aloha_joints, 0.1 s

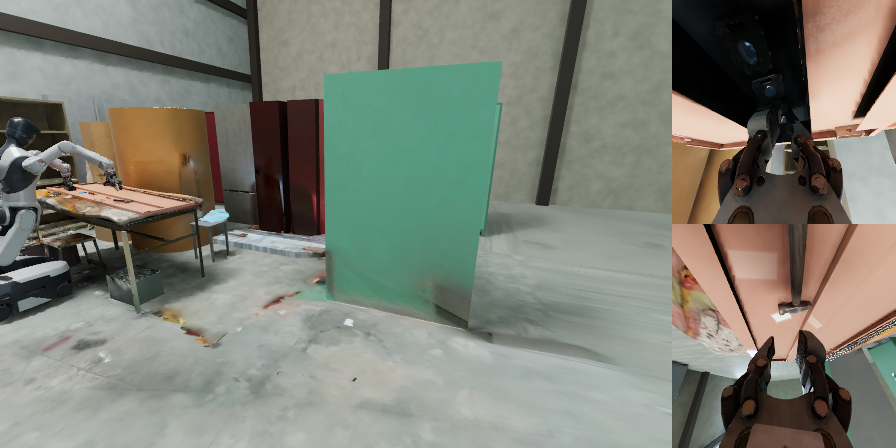R joints 50 -67 -116 -72 -42 -35 -18, 446 -599 136, 10 -30 -95, 99 3 10, 31. L joints 160 71 -91 -41 70 -36 33, 575 496 66, 16 30 -94, -87 50 1, 4. Camera -1482 -3700 657, 88 39 -28, 40 -92 0
[2.793, 1.232, -1.593, -0.708, 1.224, -0.635, 0.572, 0.03, 0.872, -1.163, -2.018, -1.265, -0.732, -0.618, -0.317, 0.26]

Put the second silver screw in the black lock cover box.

[2.794, 1.232, -1.593, -0.706, 1.224, -0.634, 0.572, 0.00, 0.872, -1.163, -2.018, -1.265, -0.732, -0.618, -0.317, 0.26]
